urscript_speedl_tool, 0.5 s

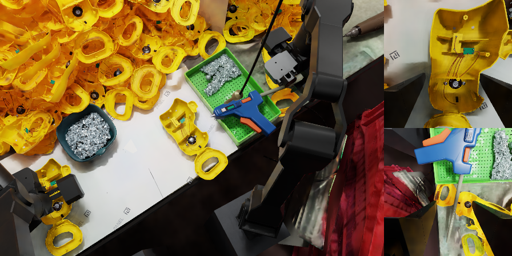R 230 717 370, -5 100 -6, -53 3 85, 58. L -349 823 88, -11 98 19, 87 1 49, 86. Camera 852, 0 95 32, 100 0 0

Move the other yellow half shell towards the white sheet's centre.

speedl(in_tool([0.000, 0.000, 0.000, 0.00, 0.00, 0.00]), a=5) # right
rq_move(85) # right
speedl(in_tool([-0.001, 0.002, -0.046, 0.00, 0.00, 0.00]), a=5) # left
rq_move(1) # left
